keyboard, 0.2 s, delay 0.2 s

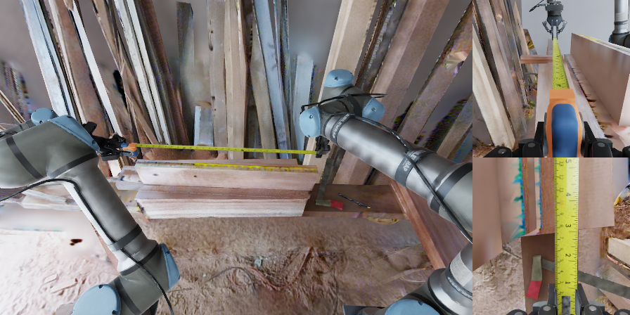R 315 700 625, 2 100 -5, 8 5 100, 19. L -437 748 681, 98 15 -8, -8 -5 -100, 35. Camera 994, 0 76 65, 100 0 0

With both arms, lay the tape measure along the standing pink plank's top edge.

R> d2 r21 s31 i1 x18 L> d2 r23 s33 i1 x35
